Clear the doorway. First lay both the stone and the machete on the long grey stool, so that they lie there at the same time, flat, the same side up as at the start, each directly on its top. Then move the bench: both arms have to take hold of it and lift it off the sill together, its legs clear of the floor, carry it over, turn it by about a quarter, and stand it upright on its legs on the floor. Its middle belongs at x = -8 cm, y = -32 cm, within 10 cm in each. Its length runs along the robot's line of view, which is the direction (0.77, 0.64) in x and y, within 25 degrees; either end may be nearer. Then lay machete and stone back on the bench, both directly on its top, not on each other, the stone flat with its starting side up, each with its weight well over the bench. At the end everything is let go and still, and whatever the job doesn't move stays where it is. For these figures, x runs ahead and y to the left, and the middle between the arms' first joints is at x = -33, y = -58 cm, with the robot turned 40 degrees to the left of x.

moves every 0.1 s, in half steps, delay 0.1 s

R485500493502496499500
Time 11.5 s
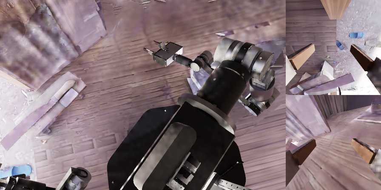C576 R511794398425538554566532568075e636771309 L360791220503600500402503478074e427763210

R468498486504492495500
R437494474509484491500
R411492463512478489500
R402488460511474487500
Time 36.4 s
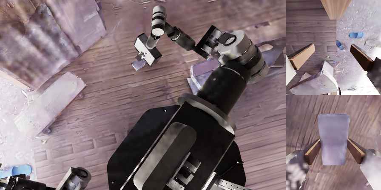C576 R500792371476597491439492579052e582774381 L360791220503600500402503478074e427763210

R617504542497506500490
R617506539498506497490
R618506533498508497490
R617506529499508498490
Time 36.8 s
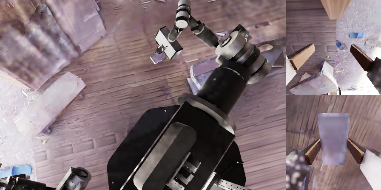C576 R525792380476597490443494582052e610771382 L360791220503600500402503478074e427763210

R619506525499508496490
R623506520499508496490e652422474
R624506514498506497490e654408460
R626508510498506494490
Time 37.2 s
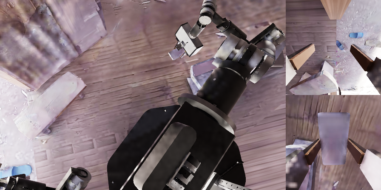C576 R554793387476597491448495585052e646756375 L360791220503600500402503478074e427763210

R624508501499508496490
R625508496499508496490
R628508489498508494490e590416393
R626508483498506494490e576418386
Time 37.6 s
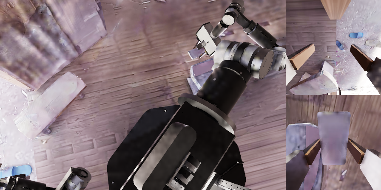C576 R580794387477597492453496588052e670738356 L360791220503600500402503478074e427763210

R628510476498506494490
R628508472498508494490
R628508472500508493490
R628508472500508493490
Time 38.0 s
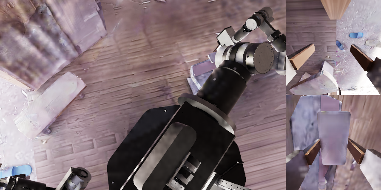C576 R608796383481598493456498590052e682722330 L360791220503600500402503478074e427763210

R627508470498510494490e510424399
R625506471499508496490e503424409
R619508470501506494490
R612512473501508494490
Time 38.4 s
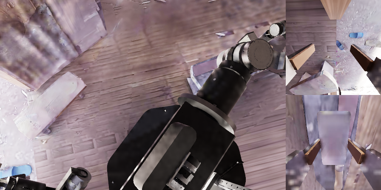C576 R635798377484599494461499592052e684709308 L360791220503600500402503478074e427763210

R584522479499506496490
R558532485
R530542493e496506495
R508548497e499516506
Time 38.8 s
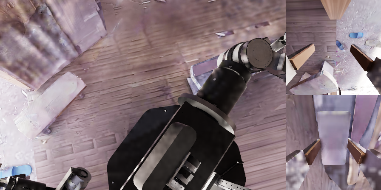C576 R652803374487599495464500593052e681706299 L360791220503600500402503478074e427763210

R500536497
R500524500
R500512500
hold
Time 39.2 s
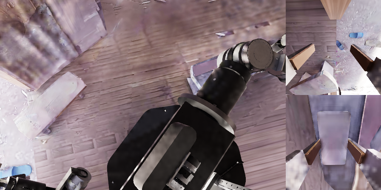C576 R652810373487599495464500593052e681709300 L360791220503600500402503478074e427763210

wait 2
R500502500
R500504500
R500506500
R500506500
